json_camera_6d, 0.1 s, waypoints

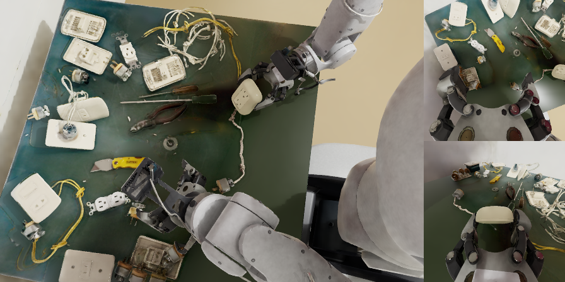R 88 -113 932, -86 52 0, -50 -84 22, 73. L -95 96 742, -55 -15 82, 56 -79 24, 121. Camera 944, 0 -25 -97
{"right": {"position": [0.088, -0.113, 0.932], "rotation": [-0.114, -0.186, -0.976, -0.504, -0.835, 0.218], "gripper": 0.073}, "left": {"position": [-0.095, 0.096, 0.742], "rotation": [-0.615, -0.589, -0.524, 0.560, -0.794, 0.235], "gripper": 0.121}}

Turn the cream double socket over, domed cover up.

{"right": {"position": [0.108, -0.118, 0.954], "rotation": [-0.184, -0.134, -0.974, -0.505, -0.837, 0.210], "gripper": 0.066}, "left": {"position": [-0.085, 0.070, 0.759], "rotation": [-0.612, -0.598, -0.517, 0.574, -0.786, 0.230], "gripper": 0.121}}
